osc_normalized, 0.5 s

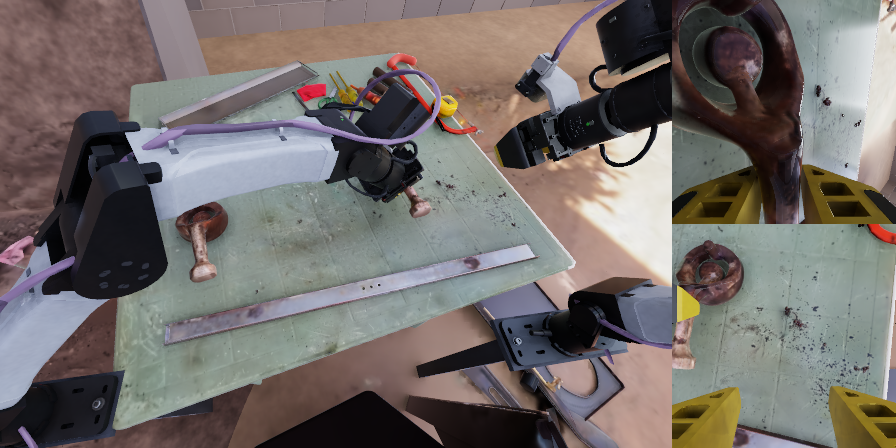R 261 -332 180, 47 18 -86, 33 -94 -1, 50. L 298 -189 70, 29 -63 -72, 14 -72 68, 21. Camera -35 17 481, 52 -12 -85, -14 -99 6

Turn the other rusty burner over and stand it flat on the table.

[-0.001, -0.006, -0.001, -0.005, 0.001, -0.002, -0.06, 0.001, -0.023, -0.062, -0.010, -0.005, 0.004, 1.00]
